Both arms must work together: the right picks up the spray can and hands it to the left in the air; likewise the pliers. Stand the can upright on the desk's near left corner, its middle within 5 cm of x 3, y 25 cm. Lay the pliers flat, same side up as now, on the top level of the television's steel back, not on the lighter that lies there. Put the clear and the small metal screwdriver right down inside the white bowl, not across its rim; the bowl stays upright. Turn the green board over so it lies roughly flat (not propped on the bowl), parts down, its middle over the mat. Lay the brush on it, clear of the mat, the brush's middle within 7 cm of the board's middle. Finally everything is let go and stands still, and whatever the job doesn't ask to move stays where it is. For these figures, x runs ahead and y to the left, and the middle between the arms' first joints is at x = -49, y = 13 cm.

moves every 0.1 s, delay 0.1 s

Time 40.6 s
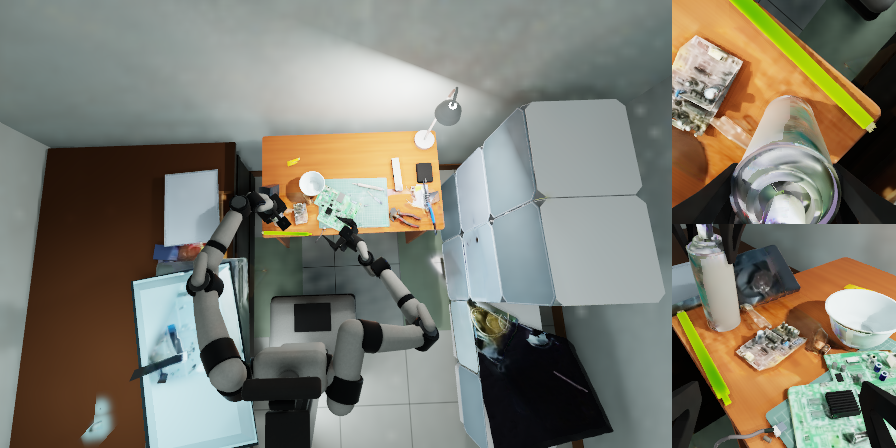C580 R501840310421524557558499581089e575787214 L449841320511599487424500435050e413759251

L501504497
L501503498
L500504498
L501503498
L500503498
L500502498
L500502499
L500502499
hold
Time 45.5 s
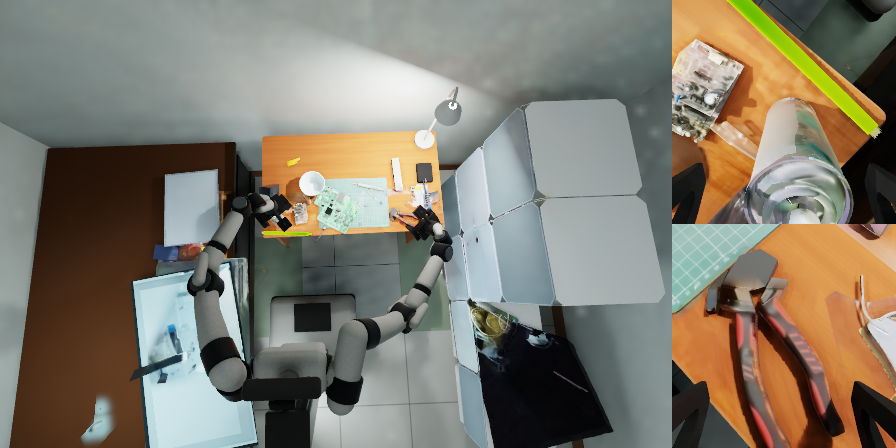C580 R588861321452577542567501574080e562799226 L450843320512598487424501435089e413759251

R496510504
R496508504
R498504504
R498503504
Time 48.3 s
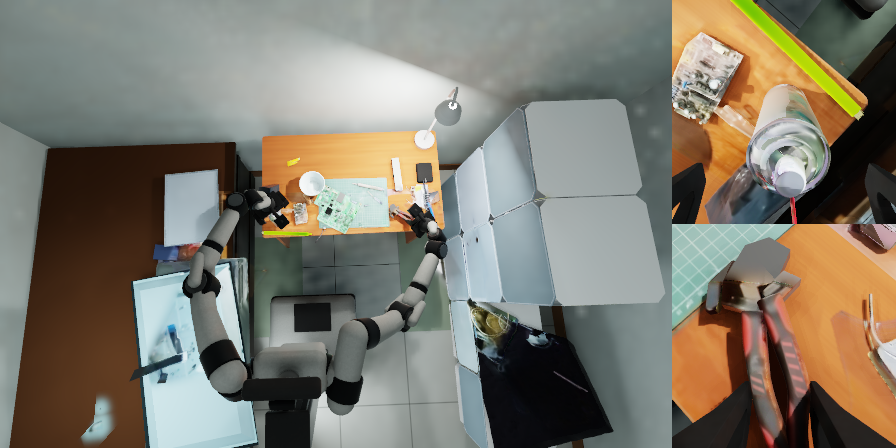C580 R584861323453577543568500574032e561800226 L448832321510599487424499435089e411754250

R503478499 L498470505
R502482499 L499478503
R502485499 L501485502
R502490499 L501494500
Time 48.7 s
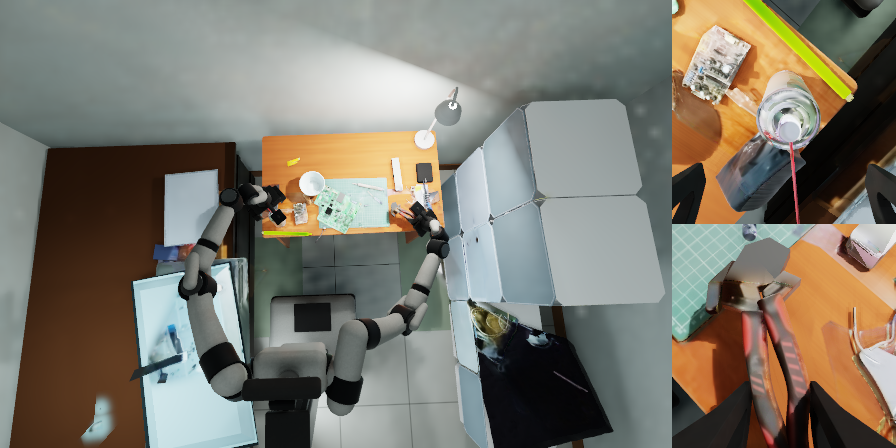C580 R584856323454577543568500573032e563801223 L446823323510599487424499435089e411750249

R502492500 L502497500e503496501
R502493500 L503498500e503496501
R502493500 L502498501
R502493500 L505499501
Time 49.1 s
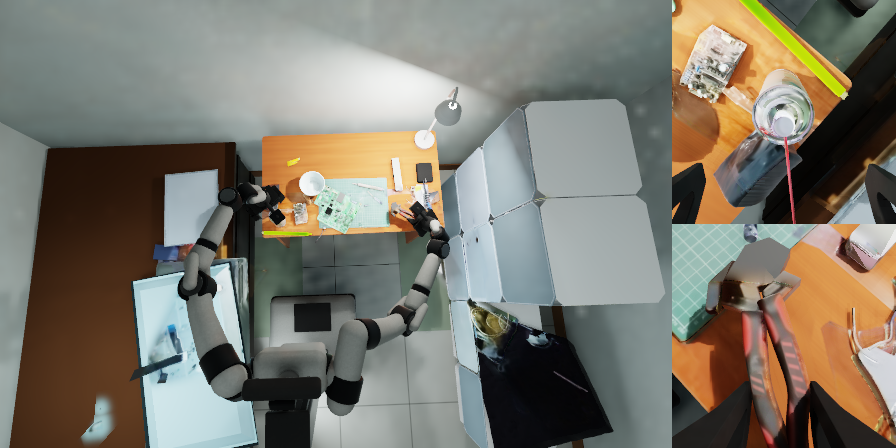C580 R584856323454577543568500573032e563801223 L446822322509599487424498435089e411749249

R502493500 L505499500
R502494501 L504500500
R501496501
R500497501
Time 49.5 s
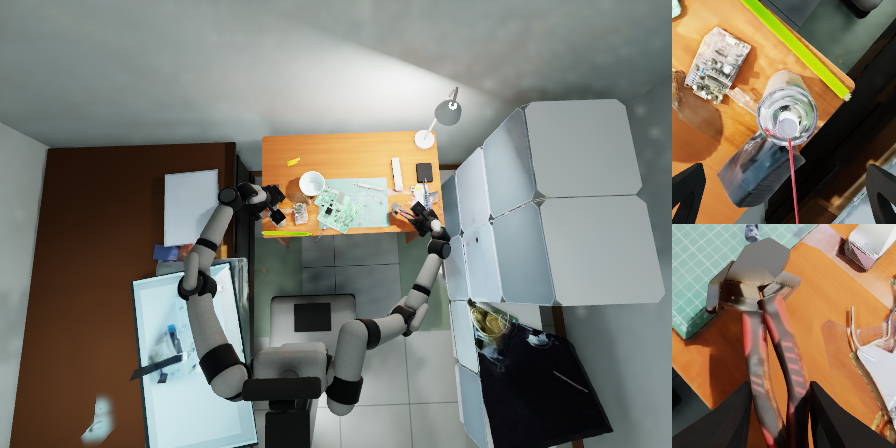C580 R585854323453577543568500574032e563801223 L447822323511599487424500435089e411749249

R501498501
hold
hold
hold
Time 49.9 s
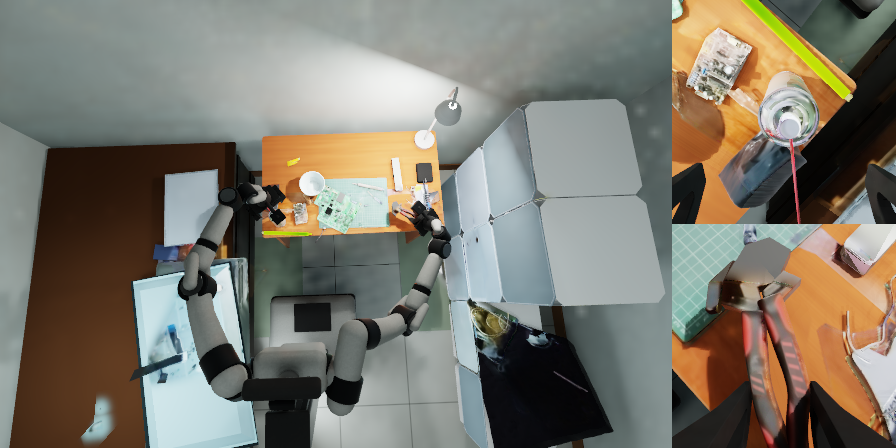C580 R585853323453577543568500574032e563800223 L447822323511599487424500435089e411749249

R500502499
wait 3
R496497503501499500490e501499500
R485487511503497498490e504496499
R469476520505493495490e508491498
R450467526507490494490e511486499
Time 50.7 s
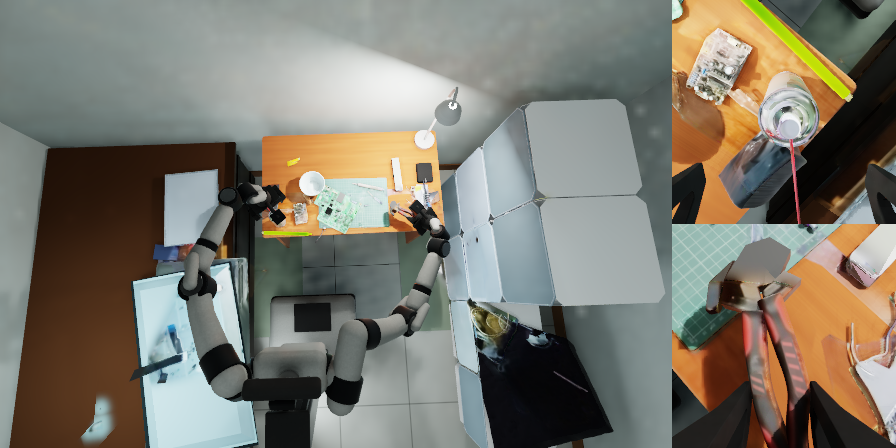C580 R578850327452577542563497577032e565798223 L447822323511599487424500435089e411749249

R436468521507488495490e514482498
R423475508505487497490e515480496
R416486491502487499490e515480495
R417498473498487500490e514480494
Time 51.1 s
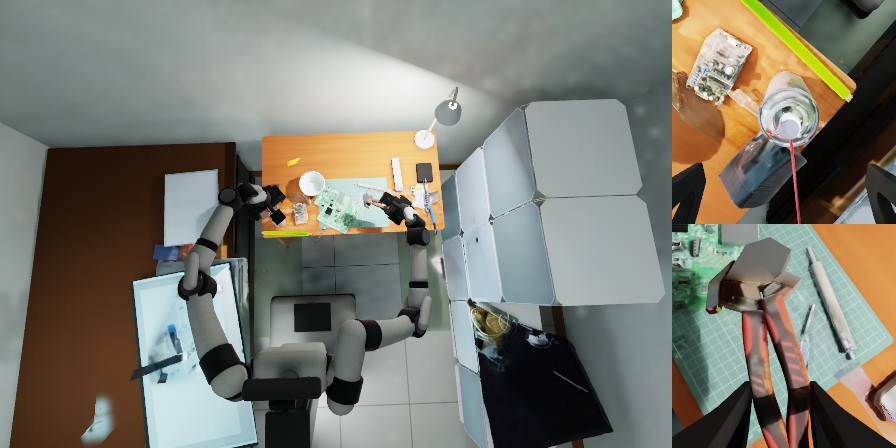C580 R546840330446575537547490588032e570792221 L447822323511599487424500435089e411749249

R426505461495489501490e513480494
R440507458494492501490e511482494
R457506463494494501490e508486496
R477504476496497500490e505491498
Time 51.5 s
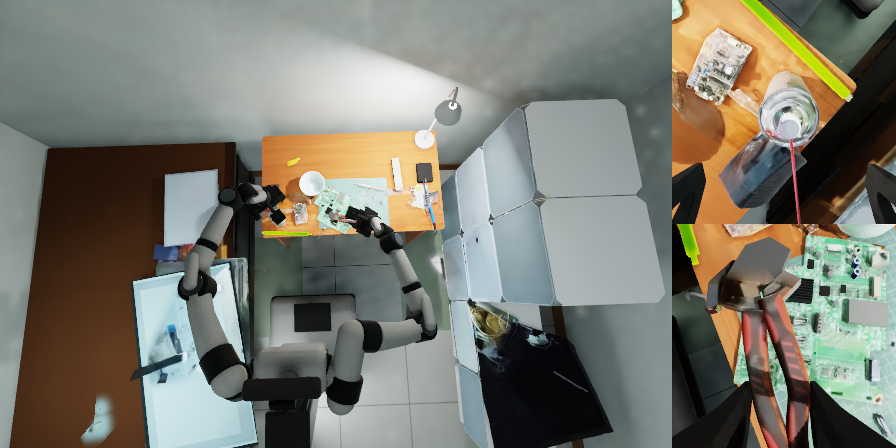C580 R518843313438576521533500594032e574786219 L447822323511599487424500435089e411749249

R494501493e502495499
hold
R500499502
hold
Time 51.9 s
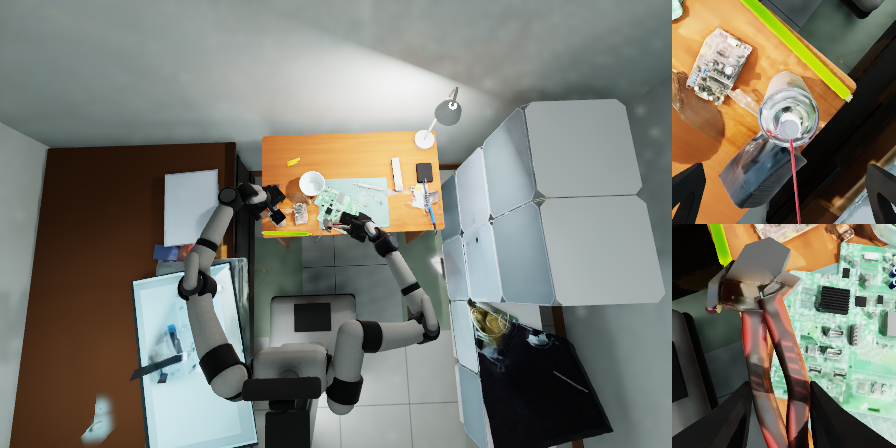C580 R517843311439576520532501595032e575784219 L447822323511599487424500435089e411749249

hold
hold
hold
hold
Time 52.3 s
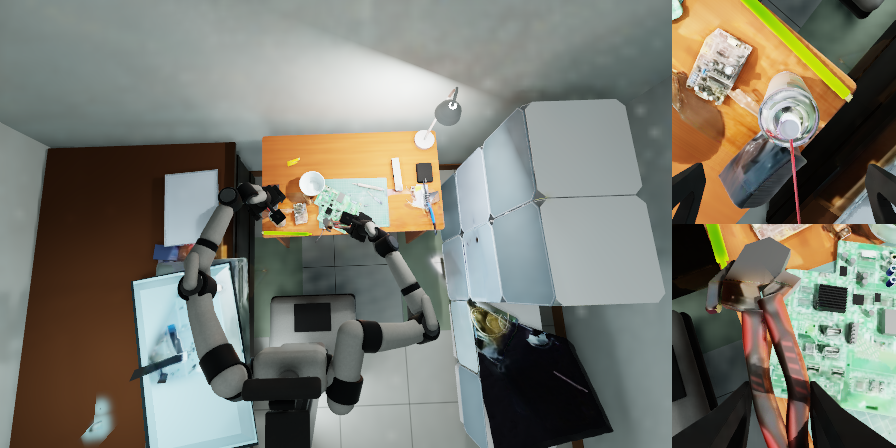C580 R517843311439577521533501594032e575784219 L447822322511599487424500435089e411749249

hold
L507501500500498497500e500502500
L526504499499493489500e498506500
L545507498496485480500e496512499
L559511493493479474500e493518499
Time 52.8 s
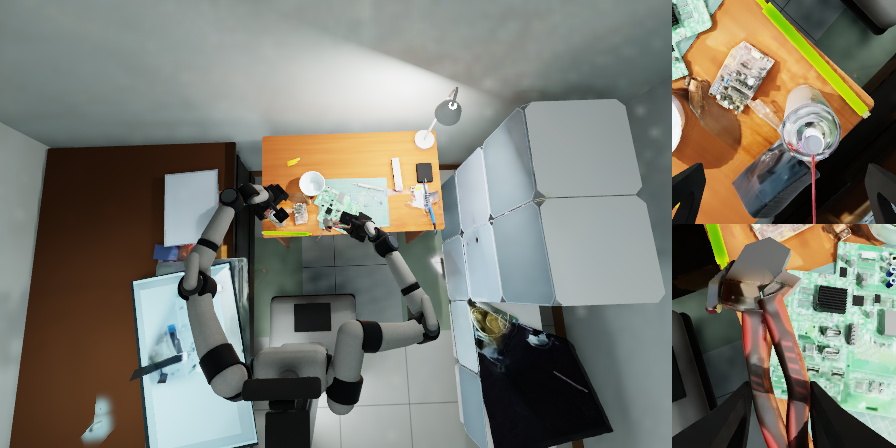C580 R517843311439577521533501594032e575784219 L458822323528595488432511427089e410751249

L560513490489474473500e492521497
L554513488485471475500e491522496
L543514487483471480500e491521496
L532516484483475486500e492519495
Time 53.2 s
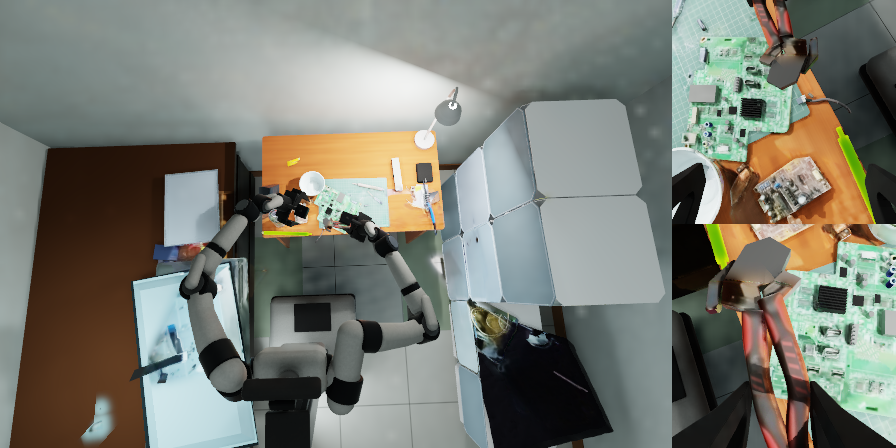C580 R517843311439577521533501594032e575784219 L482826319565576491471513405089e408758248

L521515484485481491500e494515496
L510511489490489495500e496510497
L501506496495495499500e498504498
L497503500
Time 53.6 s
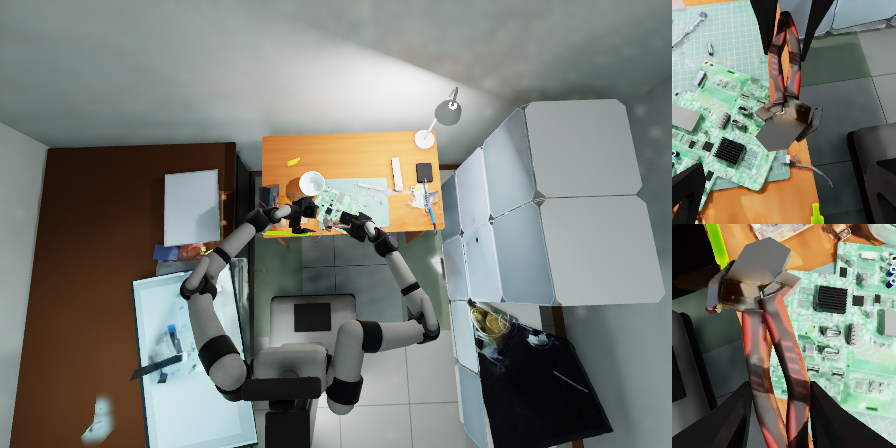C580 R517843311439577521533501594032e575784219 L489830314573568492489500401089e407763247

L497500501
L498500501
L497500501
L498501500
hold
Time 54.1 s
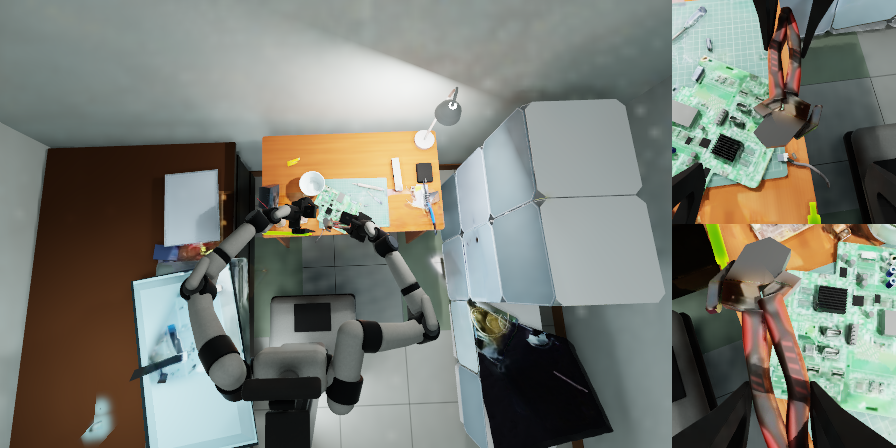C580 R517843311439577521533501594032e575784219 L488830314572569493490500401089e406763247

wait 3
L503503500
L507506499
L514513498
L522517497
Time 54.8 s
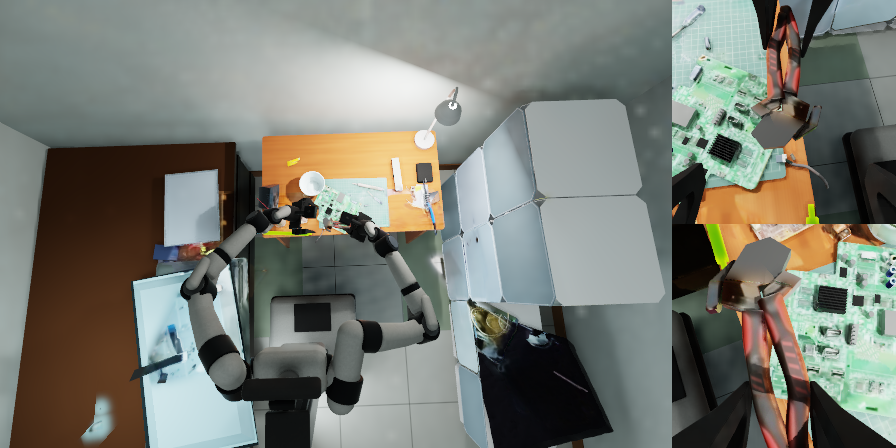C580 R517843311439577521533501594032e575784219 L491832314573568493490500400089e407764248

L515513497
L513512497
L512513499
L513514498501499500500
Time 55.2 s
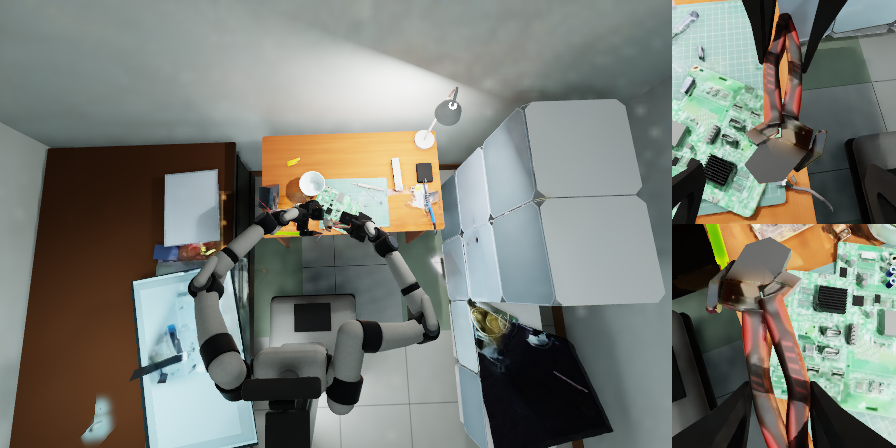C580 R517843311439577521533501594032e575784219 L496837313573568493491500400089e411768249

L511509497
L508508498
L507508500
L507508499
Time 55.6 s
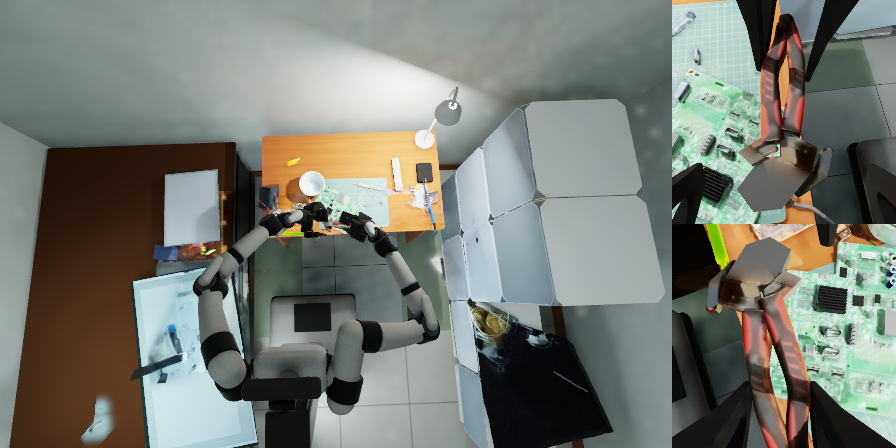C580 R517843311439577521533501594032e575784219 L500840313573568494491500400089e413770249

L506506499
L503505500
L503505500
L504505500
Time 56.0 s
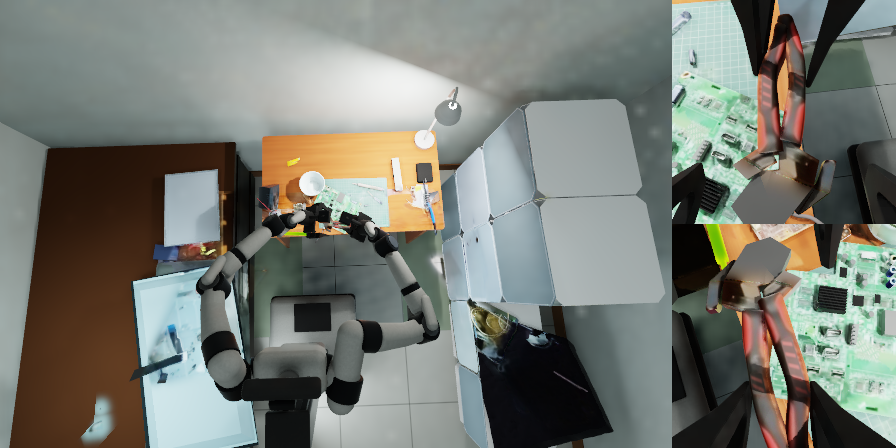C580 R517843311439577521533501594032e575784219 L501841312573568493491500400089e415771250

L505505499
L504504499
L503504500
L501503500500500501460
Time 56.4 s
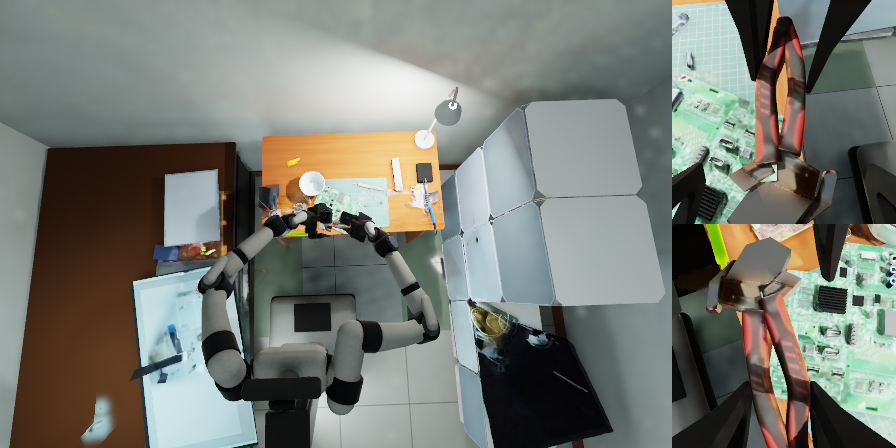C580 R517843311439577521533501594032e575784219 L503842312574567493491500400089e416772250

L501502500500500501460
L501501500500500501460
L501501500500500500460
L501501500500500500460
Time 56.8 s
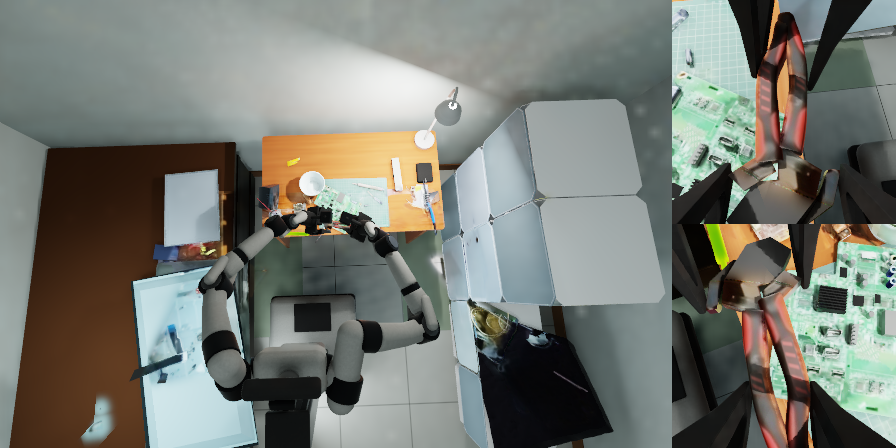C580 R517843311439577521533501594032e575784219 L503843312573568493491500400058e416772250

L501501500501500500460
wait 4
R500500500500500500530
R500500500500500500530
R500500500500500500525
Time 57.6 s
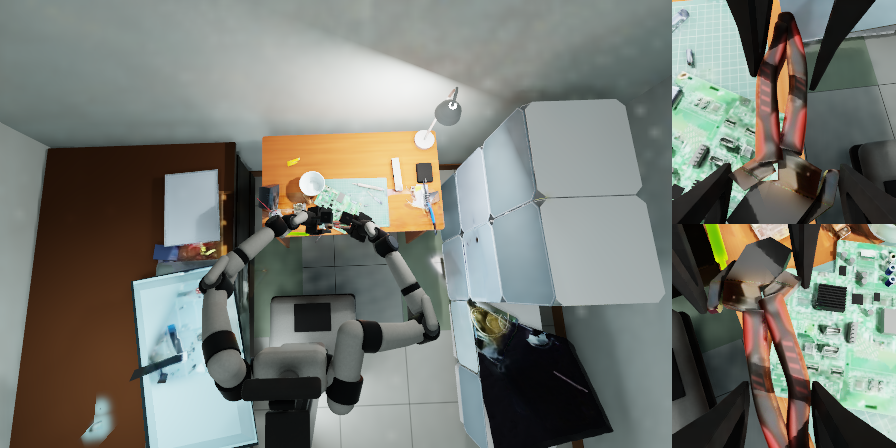C580 R517842311439577521533500594054e575784219 L503844312573568494492501400058e416772250

R501501499500500500507 L500497500
L500497501
L499498501
L500498501
R503495500
R505490499
